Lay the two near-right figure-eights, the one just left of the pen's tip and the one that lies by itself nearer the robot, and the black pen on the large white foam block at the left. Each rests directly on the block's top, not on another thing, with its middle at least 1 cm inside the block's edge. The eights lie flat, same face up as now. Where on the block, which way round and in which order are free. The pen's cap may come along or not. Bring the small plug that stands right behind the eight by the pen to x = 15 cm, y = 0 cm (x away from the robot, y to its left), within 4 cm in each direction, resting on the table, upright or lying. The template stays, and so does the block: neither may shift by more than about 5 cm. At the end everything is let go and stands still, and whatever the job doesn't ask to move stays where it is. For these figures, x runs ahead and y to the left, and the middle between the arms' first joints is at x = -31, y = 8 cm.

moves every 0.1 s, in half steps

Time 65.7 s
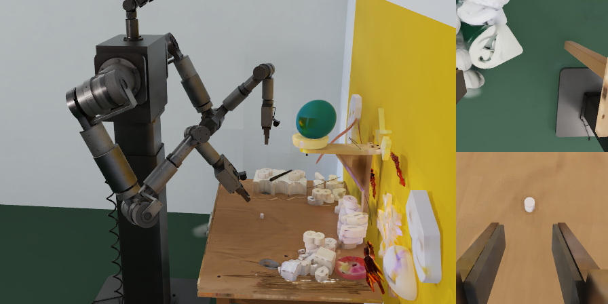C520 R521707688562578504507500400026e430690633 L546694809501600496488496401080e489672823

hold
hold
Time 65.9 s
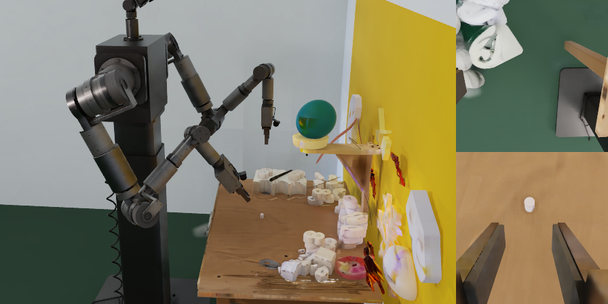C520 R521707688562578504507500400026e430690633 L546694809501600496488496401080e489672823

hold
hold
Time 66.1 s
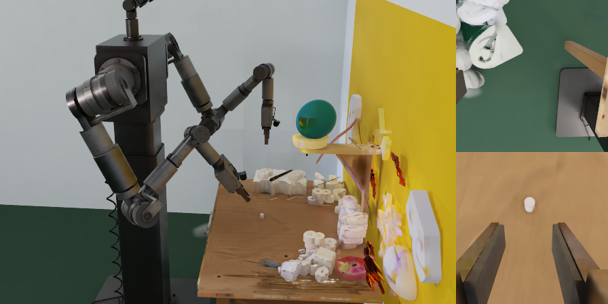C520 R521707688562578504507500400026e430690633 L546694809501600496488496401080e489672823

hold
hold
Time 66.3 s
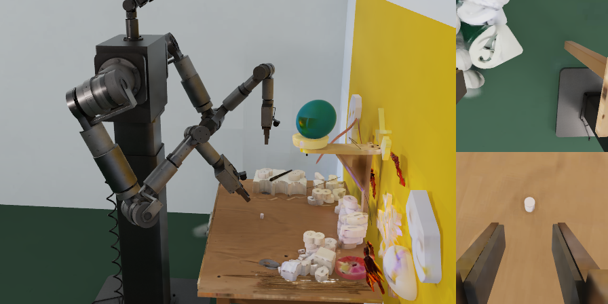C520 R521707688562578504507500400026e430690633 L546694809501600496488496401080e489672823

hold
hold
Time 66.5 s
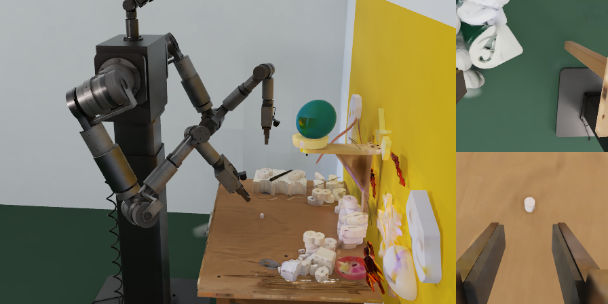C520 R521707688562578504507500400026e430690633 L546694809501600496488496401080e489672823

hold
hold
